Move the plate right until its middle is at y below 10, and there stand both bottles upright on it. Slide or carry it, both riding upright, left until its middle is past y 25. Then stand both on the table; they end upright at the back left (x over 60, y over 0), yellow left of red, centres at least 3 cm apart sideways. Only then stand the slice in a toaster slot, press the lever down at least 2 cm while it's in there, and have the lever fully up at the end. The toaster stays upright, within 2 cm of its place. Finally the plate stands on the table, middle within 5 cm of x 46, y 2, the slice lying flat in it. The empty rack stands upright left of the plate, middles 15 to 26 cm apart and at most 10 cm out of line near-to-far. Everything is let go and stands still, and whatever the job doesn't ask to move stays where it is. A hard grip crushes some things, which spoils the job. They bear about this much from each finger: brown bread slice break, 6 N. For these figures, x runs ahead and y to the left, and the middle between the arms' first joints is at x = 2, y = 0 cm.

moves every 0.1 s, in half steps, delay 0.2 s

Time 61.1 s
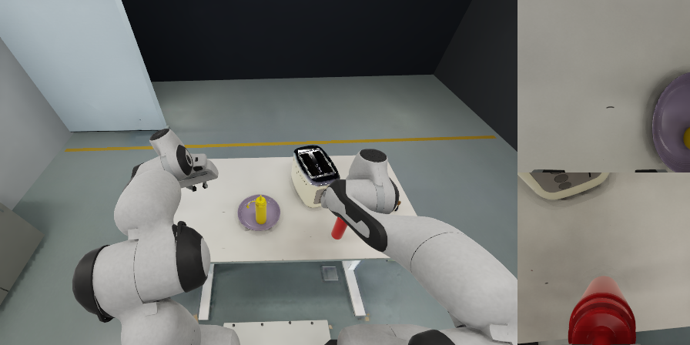C547 R575687373500600501600500491009e575604257 L437689407526597501596474509035e447605294

R501488488
R500494493
hold
hold
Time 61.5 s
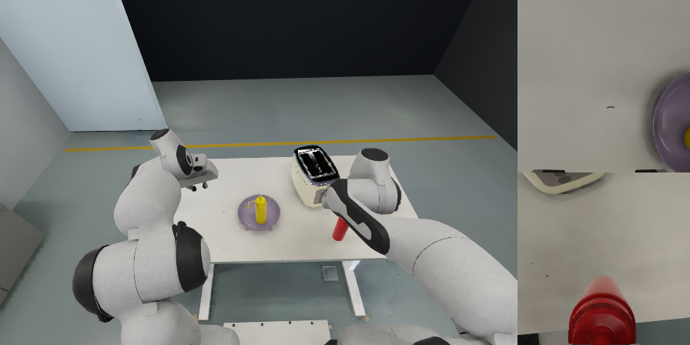C547 R575685371500600500600500491009e575604255 L437689407526597501596474509035e447605294

R502506501
R502506501
R502506501
R500506500
R500506500
R499504502
R499504502
hold
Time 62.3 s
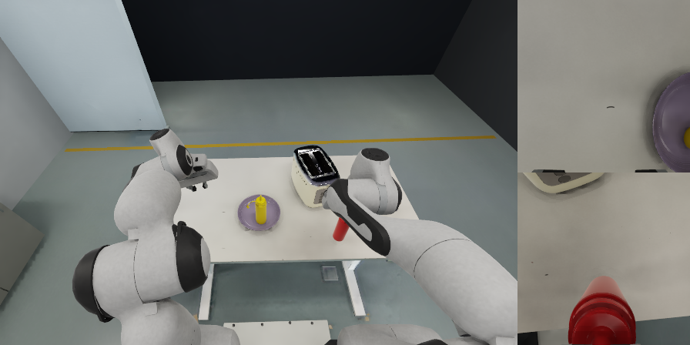C547 R575685371500600500600500492009e575604254 L437689407526597501596474509035e447605294

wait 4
R486500517502496501492
R472500532502490501492
R453500552502484501492
R437500571502478501492
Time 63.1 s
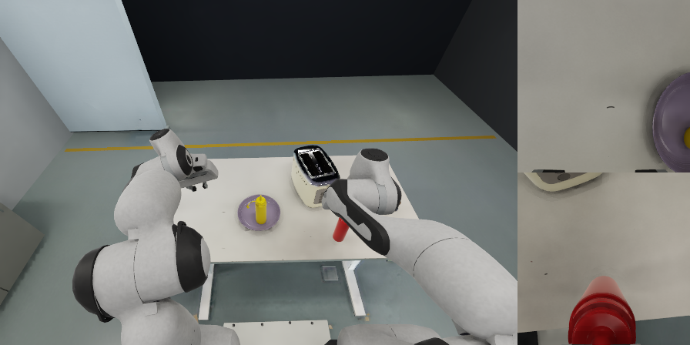C547 R575686371501600500600499492009e575604256 L437689407526597501596474509035e447605294

R434500575500476503492
R429500582500474503492
R429500585499472504492
R425500587499470504492
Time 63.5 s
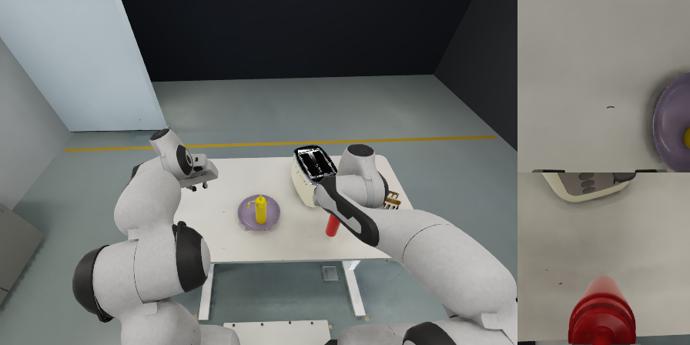C547 R567686378502600500600498499009e575603262 L437689407526597501596474509035e447605294

R442498571499476504492
R438500569499476504492
R434498571499474504492
R424498576500470503492
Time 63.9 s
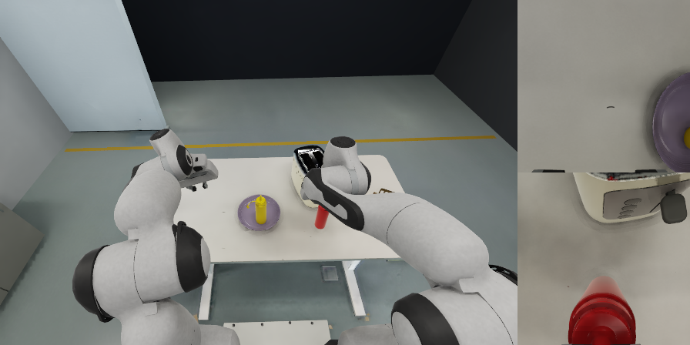C547 R558686387502600500599498510009e574602272 L437689407526597501596474509035e447605294

R437498563500476503492
R433498563500476503492
R432500564500474503492
R422498567500470503492
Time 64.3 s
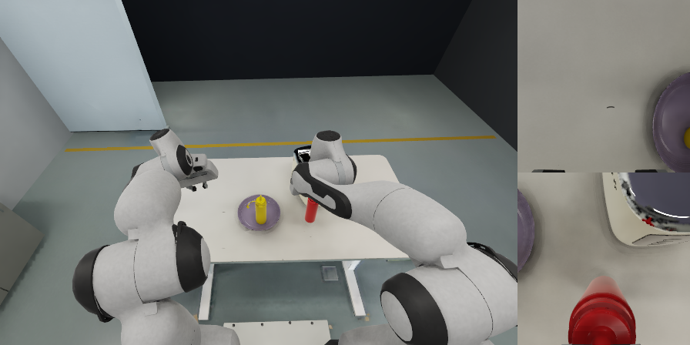C547 R549686394501600500598499520009e573603281 L437689407526597501596474509035e447605294

R438498556499474502492
R432498554499474502492
R426498552499474502492
R414498554497470500492
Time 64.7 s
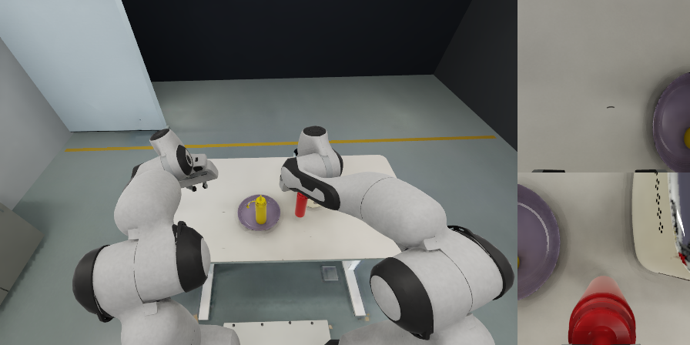C547 R539687401500600501595499530009e571604289 L437690407526597501596474509035e447605294

R433498543497476500492
R428498539497476500492
R424498534496474499492
R412496533496470499492
